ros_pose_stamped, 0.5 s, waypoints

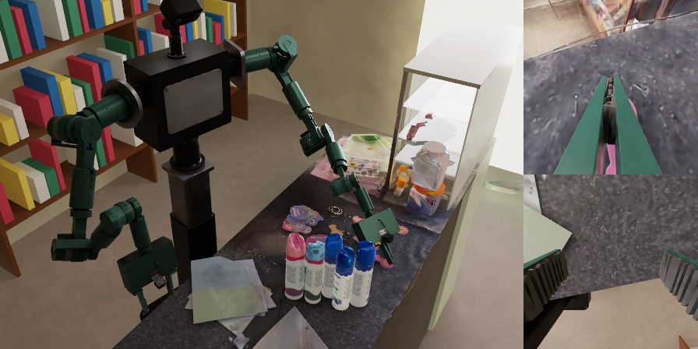R 456 -456 146, 22 -2 -97, 1 -100 2, 80. L 747 275 25, 71 -12 -70, -16 -99 1, 0. Base. Camera 1412 -946 1281, -60 56 -56, 68 73 0
right_pose: {position: {x: 0.4564, y: -0.4558, z: 0.1464}, orientation: {x: 0.994, y: 0.007, z: 0.112, w: 0.009}}
right_gripper: {position: 0.0800}
left_pose: {position: {x: 0.7470, y: 0.2755, z: 0.0247}, orientation: {x: 0.919, y: -0.072, z: 0.387, w: 0.034}}
left_gripper: {position: 0.0000}
base: {forward: 0.0000, left: 0.0000, turn_left: 0.000}

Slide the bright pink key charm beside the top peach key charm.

right_pose: {position: {x: 0.4565, y: -0.4557, z: 0.1466}, orientation: {x: 0.994, y: 0.007, z: 0.112, w: 0.009}}
left_pose: {position: {x: 0.7540, y: 0.3135, z: 0.0246}, orientation: {x: 0.919, y: -0.071, z: 0.386, w: 0.032}}
